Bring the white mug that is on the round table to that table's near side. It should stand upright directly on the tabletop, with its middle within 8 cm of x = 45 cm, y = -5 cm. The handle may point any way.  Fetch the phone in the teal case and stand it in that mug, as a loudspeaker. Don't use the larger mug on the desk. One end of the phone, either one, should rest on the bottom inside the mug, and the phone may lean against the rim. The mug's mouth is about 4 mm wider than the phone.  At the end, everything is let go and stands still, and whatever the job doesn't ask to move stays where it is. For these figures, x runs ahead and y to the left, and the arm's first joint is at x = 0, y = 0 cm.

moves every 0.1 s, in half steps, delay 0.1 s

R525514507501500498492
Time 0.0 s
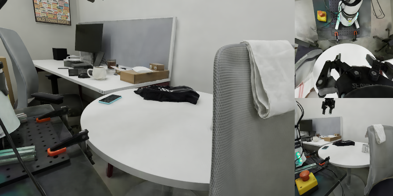C518 R463472378478597494444492582088e377394319

R552528516502502496492
R574540521500502496494
R567538516
R574538515498500499493
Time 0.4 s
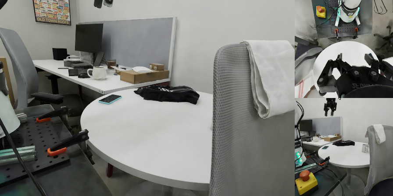C518 R468476381480598496445492583079e381392322

R583536514499500497493
R595536517500500496494
R579528513
R581528514499498497493
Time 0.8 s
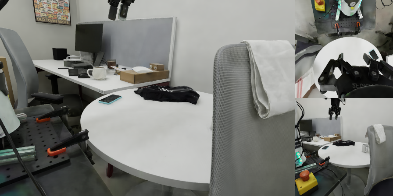C518 R478482384481598497446492584072e389389327

R587530516498498495493
R595536517499498493494
R579530513
R582532512499498497492
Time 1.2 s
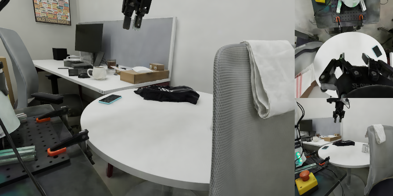C518 R488488387484599497447494584065e398387333

R588534514499498497492
R595536517500500496492
R581530514
R582532516499500497493
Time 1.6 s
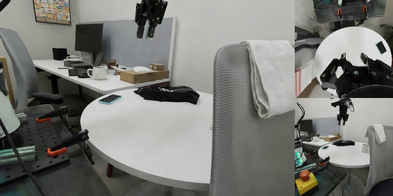C518 R498493389486599497447495585057e407386340

R585534520502498496493
R594538524502500495494
R579532519
R581534520503500499491
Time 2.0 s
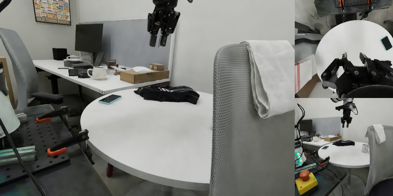C518 R509498392489599496447497585050e416387346

R584536522503500497491
R594540526504500495492
R578534521
R580538522503500497500
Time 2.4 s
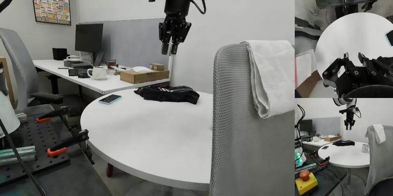C518 R519504395491600497448498585041e425389352

R584540522504500495500
R592544525504500495500
R577536518
R579542519502500496500
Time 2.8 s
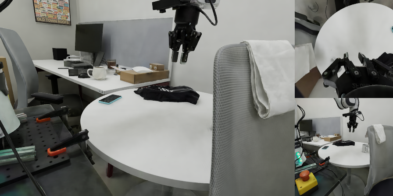C518 R529510398493600498449498586042e433393357

R584546522502500495500
R592550525504500495500
R576542520
R578546521
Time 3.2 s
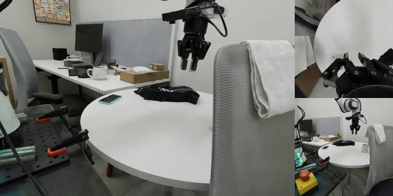C518 R538517400496600498450500586042e441398362

R582550523503500497500
R588554528
R575546524
R575550524
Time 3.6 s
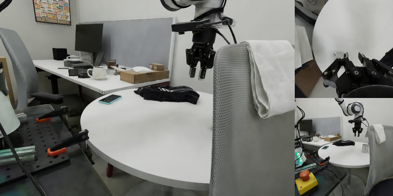C518 R547524403497600498450500587042e449405367

R578554525503498497500
R582556527504498495500
R572550525505498498500
R566546524
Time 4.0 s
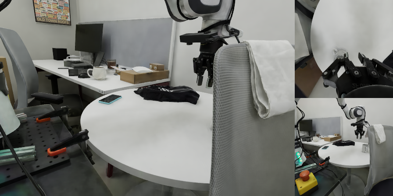C518 R556532405498600497451501587042e456412371

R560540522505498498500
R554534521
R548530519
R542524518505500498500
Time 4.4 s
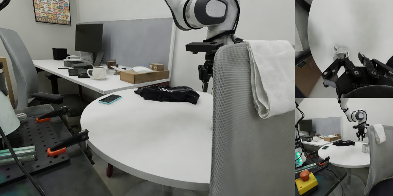C518 R562538407499600497451502587042e462419373

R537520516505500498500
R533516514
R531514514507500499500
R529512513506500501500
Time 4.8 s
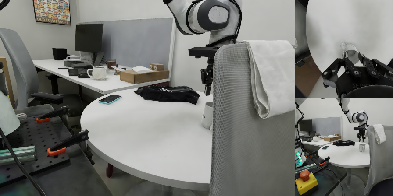C518 R566541408500600497451502587042e464424374

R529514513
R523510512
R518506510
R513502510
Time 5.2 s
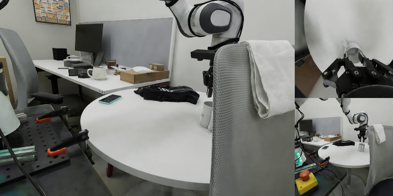C518 R568543408500600498451502587042e466426375

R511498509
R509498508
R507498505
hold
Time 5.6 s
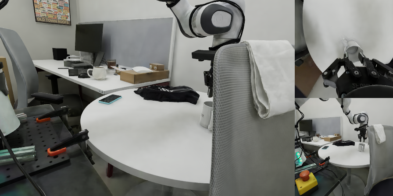C518 R570543409500600499451501587042e467427374

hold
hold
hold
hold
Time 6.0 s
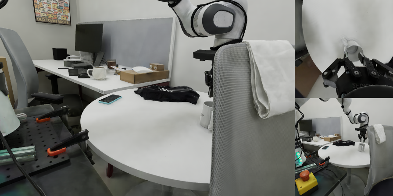C518 R570543409499600500451499587042e468428374

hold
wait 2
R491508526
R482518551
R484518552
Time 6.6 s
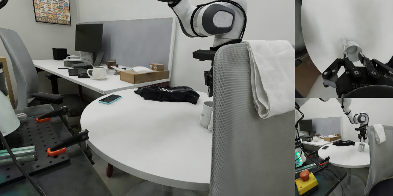C518 R569544411499600501450499587042e468428374

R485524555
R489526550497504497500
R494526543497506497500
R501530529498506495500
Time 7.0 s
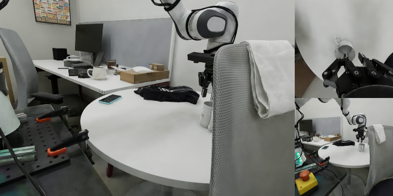C518 R566547419498600501448498586042e467430377

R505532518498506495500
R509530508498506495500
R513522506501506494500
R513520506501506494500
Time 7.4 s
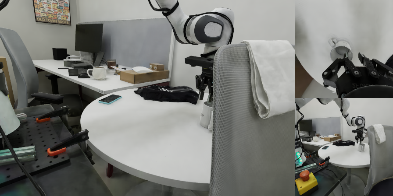C518 R565551421497600500448499586042e468433379

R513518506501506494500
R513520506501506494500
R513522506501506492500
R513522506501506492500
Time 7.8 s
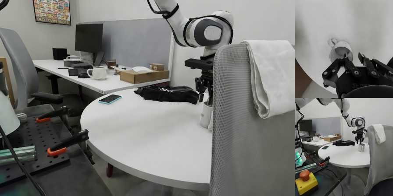C518 R565554421497600499448499586042e468434379

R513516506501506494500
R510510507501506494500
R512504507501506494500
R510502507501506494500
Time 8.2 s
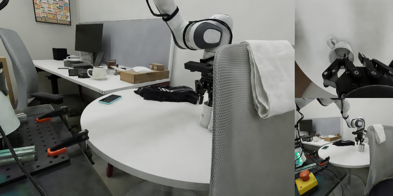C518 R565556421497600499448499586042e469436380

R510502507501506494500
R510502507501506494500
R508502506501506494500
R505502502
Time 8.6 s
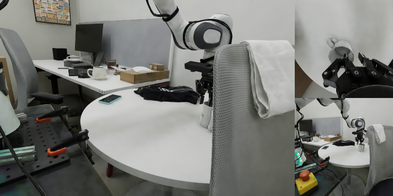C518 R566556421499600500450499586042e469436380

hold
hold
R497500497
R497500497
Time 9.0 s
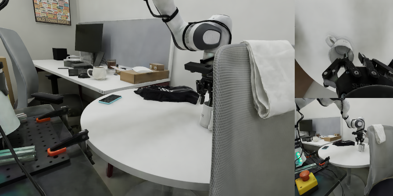C518 R567556422500600501451499587042e469436380

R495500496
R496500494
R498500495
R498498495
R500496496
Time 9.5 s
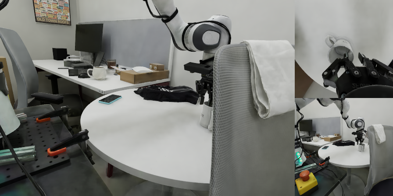C518 R566557422500600500451500587042e469436380

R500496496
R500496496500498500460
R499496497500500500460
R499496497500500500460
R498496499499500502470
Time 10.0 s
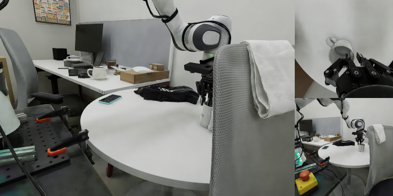C518 R566557422500600500451500587024e469436380

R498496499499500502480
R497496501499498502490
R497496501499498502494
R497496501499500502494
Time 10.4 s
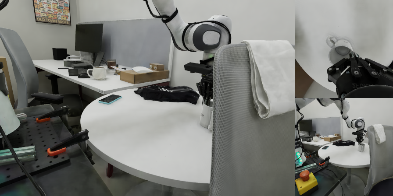C518 R566556422500600500451500587006e469436380

R498496499499500502494
R498496499
R498496499
R498496499
R498496499
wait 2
R502496501
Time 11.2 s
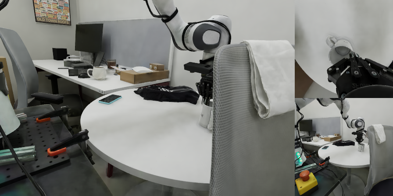C518 R566556421499600500451500587006e469436380

R504498502
hold
R479466497
R456432496
R425436491
R401450487
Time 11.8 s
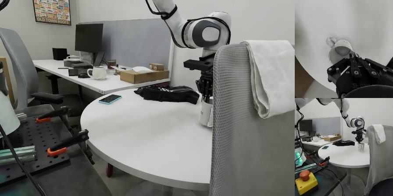C518 R564552422500600500450500587006e467432380

R385472483
R410492482
R412500481
R412502481502500495494
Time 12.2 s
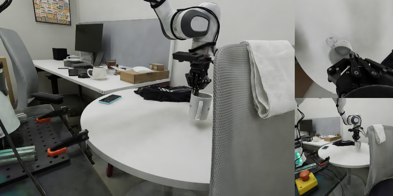C518 R551547421497600499450500587006e460421379

R406500481502500495494
R423498486502500495494
R421494487502502495494
R418492488503502493494
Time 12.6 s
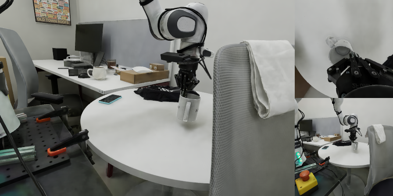C518 R539548419497600499450500587006e454414377

R408492486503502493494
R426492490503500493494
R422492488503500493494
R420492489503500493494
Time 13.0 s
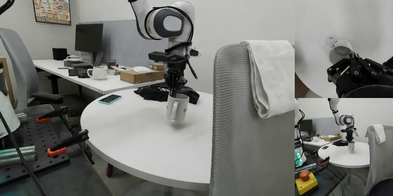C518 R527548418497600499450500587006e449408376

R410492487503502493494
R428492490502502495494
R426490490502502495494
R422490490503500493494
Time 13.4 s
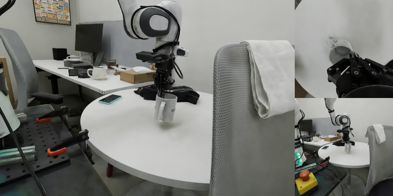C518 R515549416497600498450500587006e443404374

R413490488503500493494
R430490491505500493494
R433494493505502493494
R442500492505502493494
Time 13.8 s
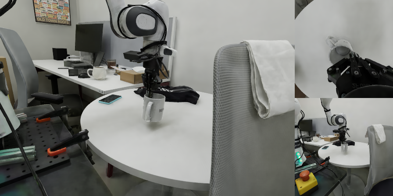C518 R504549415497600498450500587006e438400372

R444504493505502493494
R453504497505500493494
R467510501505500493494
R481512505505500493494
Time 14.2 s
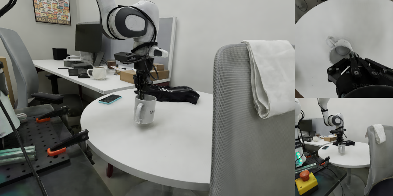C518 R495551413497600498450500587006e435398371

R491514507505502493494
R494516508505502493494
R498518510505502493494
R498522510505502493494
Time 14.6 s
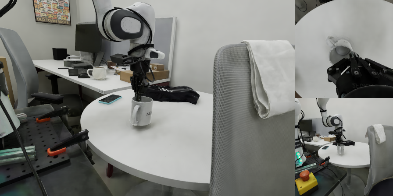C518 R493552412497600498450501587006e435398371

R497526512504502495494
R499526513504502495494
R501520513504502495494
R505514513504502495494
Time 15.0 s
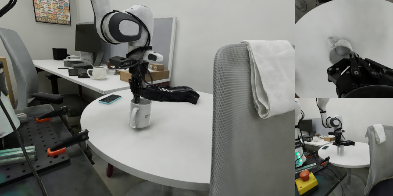C518 R492555412498600498450501587006e436399372

R505510513504502495494
R507506514507502494494
R507506514507502494494
R504506511504502495494
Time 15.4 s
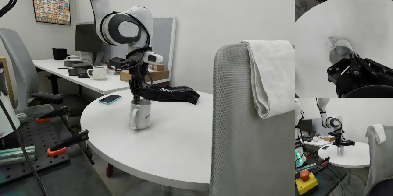C518 R492555412499600498450501587006e436399373

R500506504
hold
hold
hold
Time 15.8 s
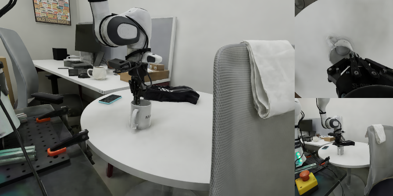C518 R492556414500600500451501587006e437400374

hold
hold
R500498500500498500524
R500498500500498500524
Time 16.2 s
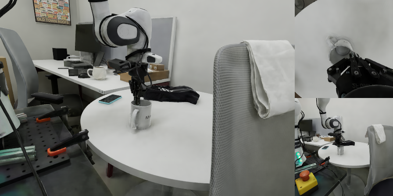C518 R492556413500600500451501587006e437400374

R500498500500498500523
R498498499499498502514
hold
hold
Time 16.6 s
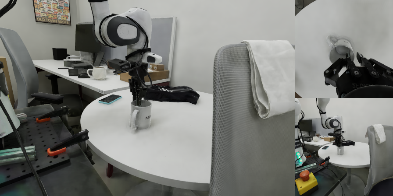C518 R492556414501600500451500587030e437400374

hold
hold
hold
hold
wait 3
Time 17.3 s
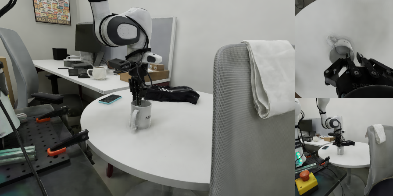C518 R492556414500600500451500587030e437400374

hold
hold
hold
hold
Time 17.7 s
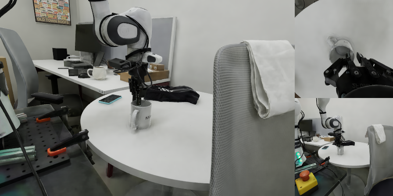C518 R492556413500600500450500587030e436399373

R502456501
R501412503
R484390521503496497500
R466386538505492493500
R443416551509484489500
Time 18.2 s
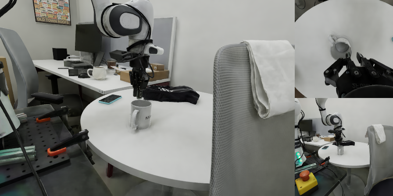C518 R493546416499600501448499586030e432396369

R423450560513476486500
R430480546509478489500
R435496550512478488517
R441504555513476484517
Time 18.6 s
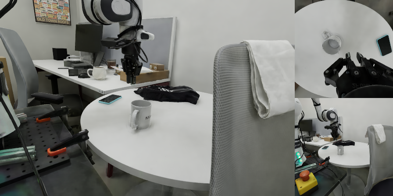C518 R484537425503600506439497579031e423391363

R443506560515474485515
R437510564516470483523
R435514568518466484518
R444516558515470485516
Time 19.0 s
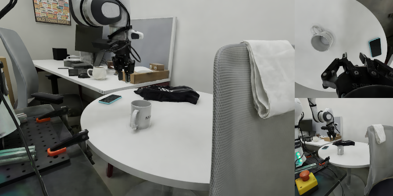C518 R475537434508599513428496570054e421391364

R446526559518470484523
R447536562518468484517
R456538551515474487515
R453550552513478490510
